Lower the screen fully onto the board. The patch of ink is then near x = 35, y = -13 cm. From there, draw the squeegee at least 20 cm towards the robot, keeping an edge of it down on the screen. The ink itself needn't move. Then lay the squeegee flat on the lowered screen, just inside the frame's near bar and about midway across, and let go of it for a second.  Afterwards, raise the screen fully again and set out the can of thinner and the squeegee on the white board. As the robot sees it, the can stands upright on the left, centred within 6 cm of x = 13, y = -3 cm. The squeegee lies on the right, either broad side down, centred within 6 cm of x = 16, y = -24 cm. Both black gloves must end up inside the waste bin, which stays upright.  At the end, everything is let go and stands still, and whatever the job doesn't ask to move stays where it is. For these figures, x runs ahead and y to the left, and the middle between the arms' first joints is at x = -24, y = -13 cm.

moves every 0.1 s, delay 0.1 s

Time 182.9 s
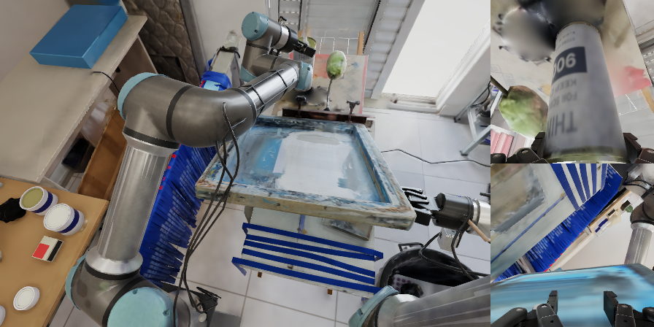C557 R560649316408512537464438430055 L541657472558565549435500576084

L500473499
L500472500
L500477500
L500483500
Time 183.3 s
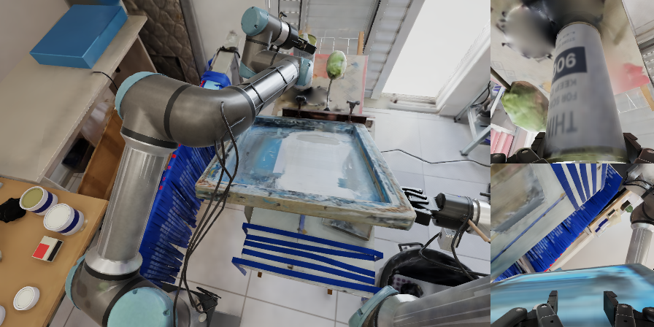C557 R560649316408512537464438430055 L541652472558565549435500576084

L500488500
L500490500
L501492500
L501494500
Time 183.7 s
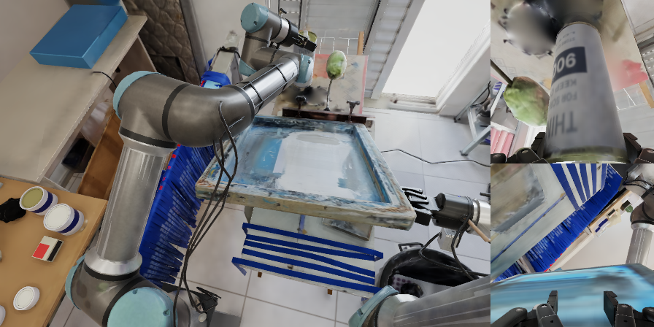C557 R560649316408512537464438430055 L541650472558565549435500576084

L501497500
hold
hold
L500502500
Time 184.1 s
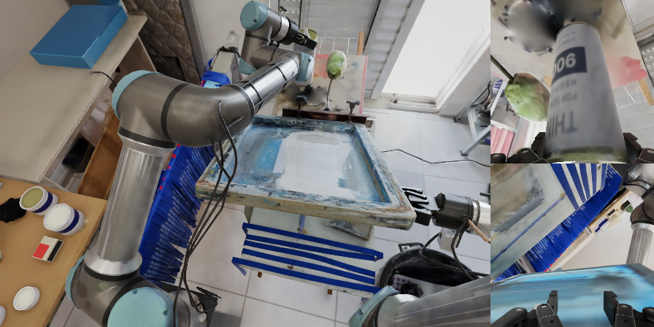C557 R560649316408512537464438430055 L541650472558565549435500576084

L500502500
L499502500
L499502500
L499502500
L499502500
L499502500
hold
L497499499
L488493496
L475484490499501501490
L458470483500502502490
L440458473499504503490
L422450461499505504490
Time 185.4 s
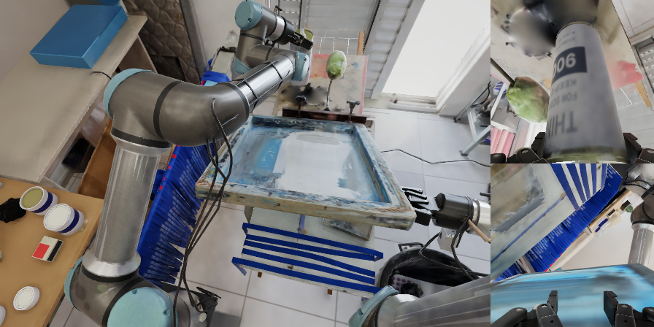C557 R560649316408512537464438430055 L534646469558565548436500577084

L407443447499506504490
L394439431499507504490
L416452442499505503490
L410453428499506502490
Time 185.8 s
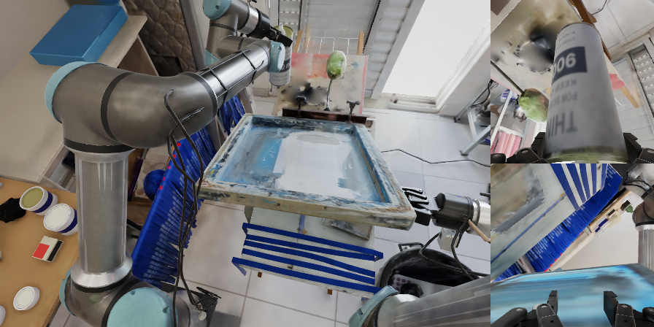C557 R560649316408512537464438430055 L512633457558568545440498580084

L405455414499506502490
L424465428499505501490
L415465410499506501490
L411469393499506501490
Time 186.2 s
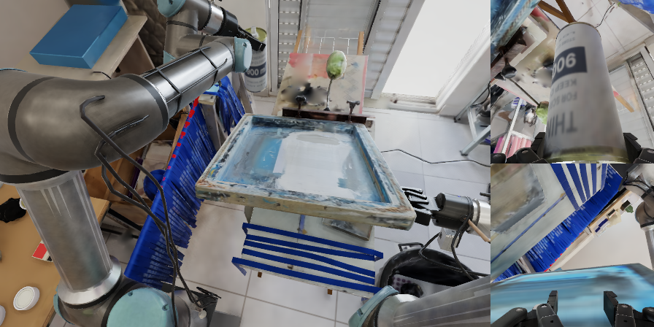C557 R560649316408512537464438430055 L492623439559569541444498583084

L430476411499505501490
L425480394499506500490
L425486379499506499490
L441491401499505499490
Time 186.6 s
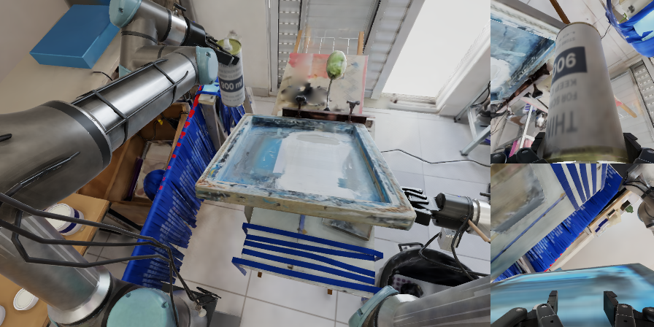C557 R560649316408512537464438430055 L470617411561570537448499586084

L441496386500505498490
L444504377500505498490
L457505401500504498490
L459512391501504498490
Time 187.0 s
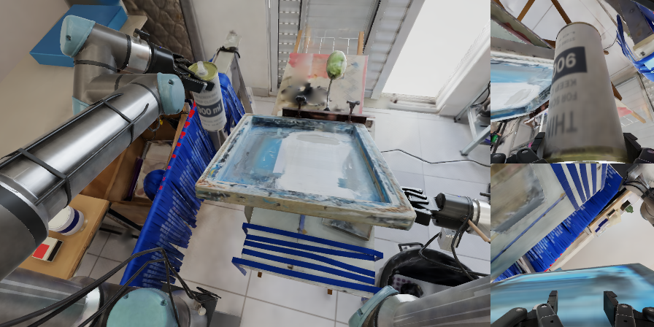C557 R560649316408512537464438430055 L458617387563569535451500587084

L463518387501504497490
L466525381501504497490
L471530381502504496490
L477533390502504496490
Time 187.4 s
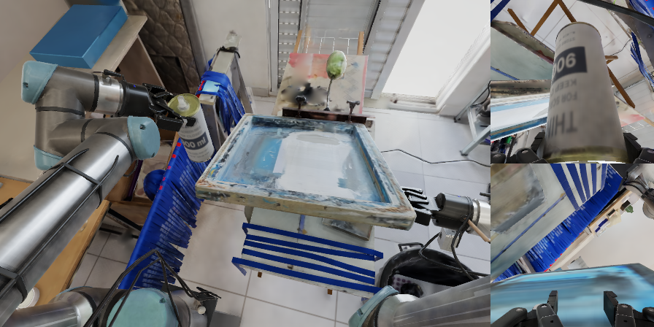C557 R560649316408512537464438430055 L449622357566567534455500589084

L484532405502503496490
L489529424501502497490
L494522445501502498490
L497515465
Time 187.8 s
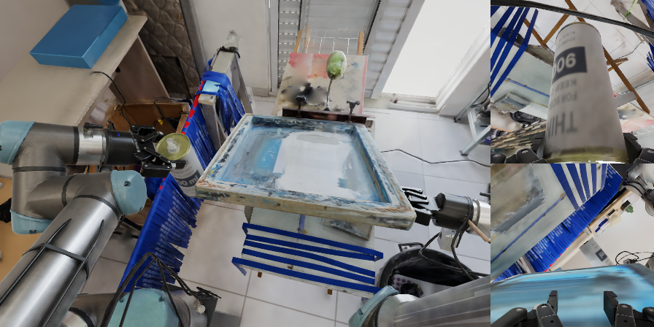C557 R560649316408512537464438430055 L446629337569565533457500590084

L499508480
L499504490
L500502495
L500501498
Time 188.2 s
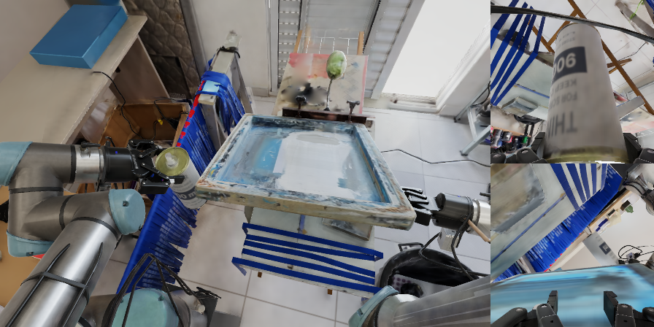C557 R560649316408512537464438430055 L445630334569565533457500590084

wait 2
R500498501
R501495503
R501491505
R502488507
R504484510499500500500
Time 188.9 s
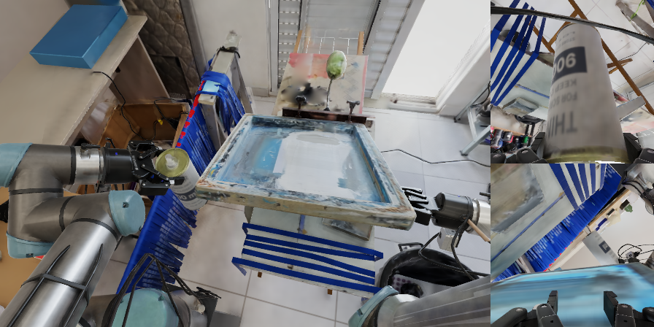C557 R560648316408512537464438431055 L446630333569565533457500590084

R504482511497500500500
R504481511496500501500
R504480512495500501500
R504480512494500501500
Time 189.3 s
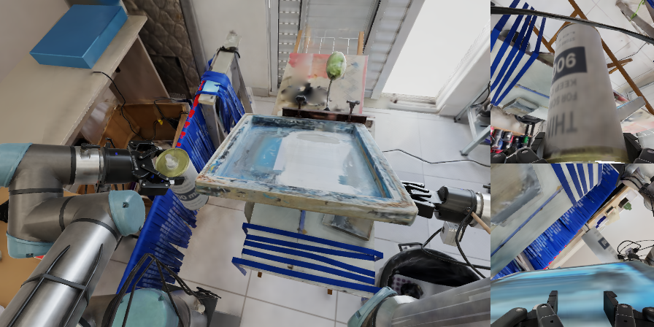C557 R561644319408512537465435433055 L446630333569565533457500590084

R504479513494500501500
R505479513494500501500
R505479513494500501500
R505479514494500501500
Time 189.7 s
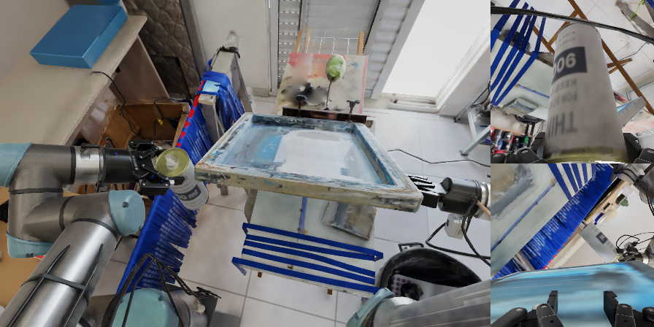C557 R561640321408513536466432436055 L446630333569565533457500590084

R505480514494500501500
R504480514494500501500
R504480514494500501500
R504480514494500501500
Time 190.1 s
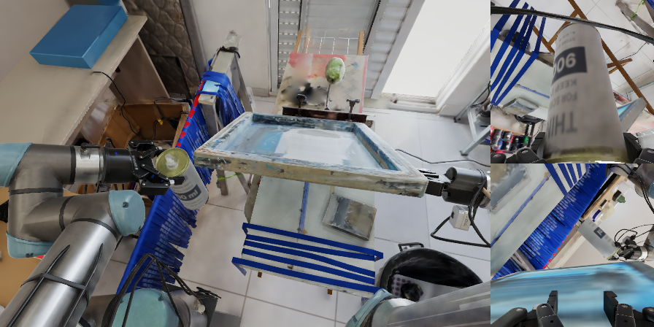C557 R562635325407514535467427440055 L446630333569565533457500590084

R505480515493500501500
R505480515493500501500
R505480515493500502500
R505482514494500501500
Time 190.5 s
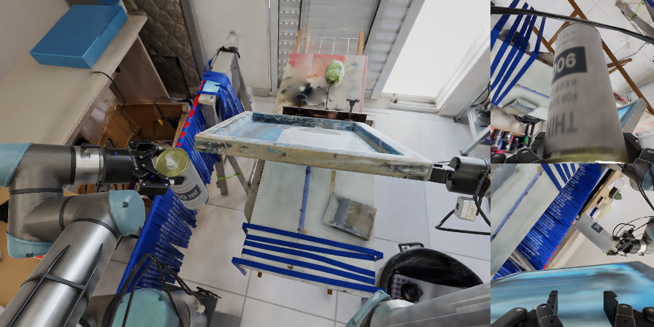C557 R563631328407514534467424444055 L445630333569565533457500590084

R504484513495500501500
R505489508497500501500
R506494504
R507497501
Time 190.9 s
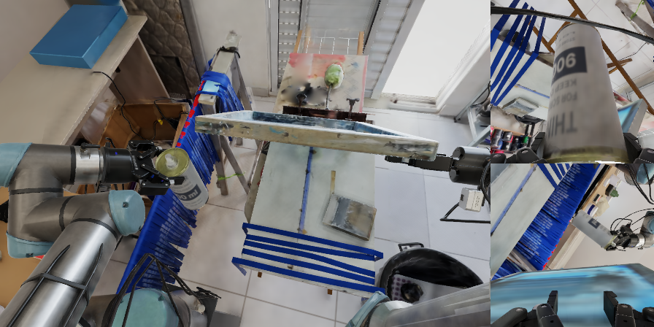C557 R564627330407515534469421447055 L445630333569565533457500590084

R507500499
R507501497
R507501497
R507501497
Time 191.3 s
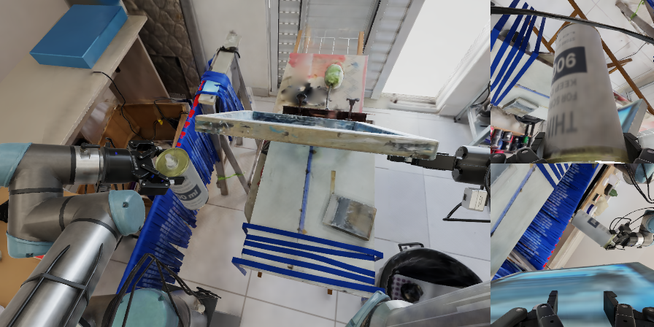C557 R565628330407514534469421447055 L445630333569565533457500590084

R506501497
R505501498
R505501498
R504501498
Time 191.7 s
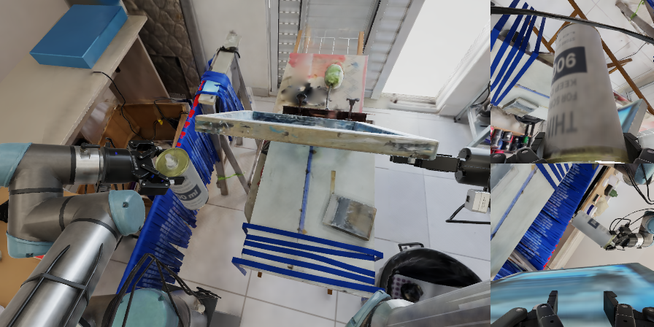C557 R566628329407514534469421447055 L445630333569565533457500590084

R504501498
R504501498
R504501498
R504501498
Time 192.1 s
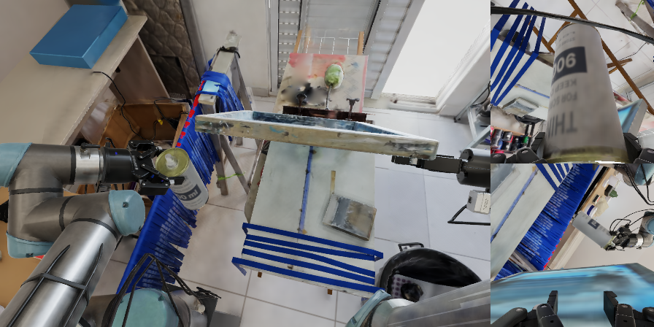C557 R567628328407515534469421447055 L445630333569565533457500590084

R504501498
R504501498
R504501498
R504501498
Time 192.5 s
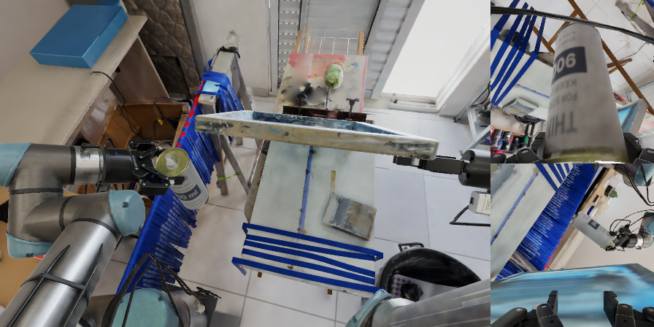C557 R568629328407515534469421447055 L445630333569565533457500590084

R503501498
R502500499
hold
hold
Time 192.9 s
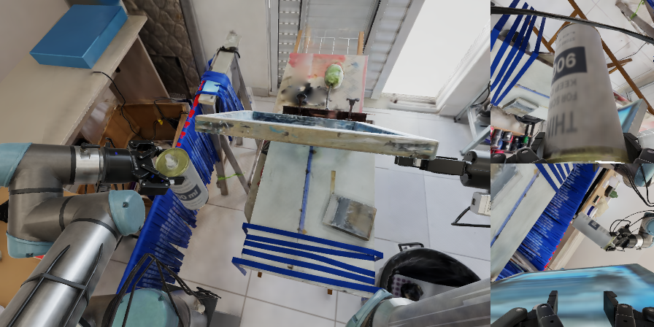C557 R569629328407515534469421447055 L446630333569565533457500590084

hold
L504501501
L515506505500503500490
L532513510500506501490
L554521514499510502490
L575528514499514502490
L595533509500517502490
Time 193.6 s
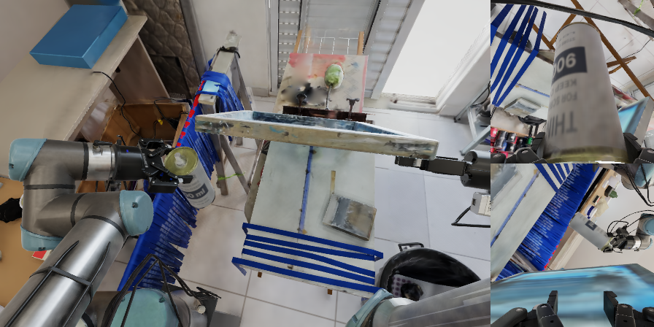C557 R569629328407514534469421447055 L454634336570565528463500593084

L609536501500519501490
L617536490500519500490
L616534479500518499490
L608530470500517498490
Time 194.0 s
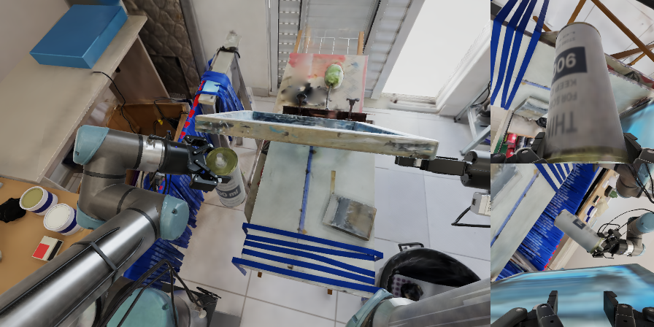C557 R569629328407515534469421447055 L480642337573566517478500597084

L592524467500514498490
L569517471500511498490
L545511479500507498490
L526506487500504499490
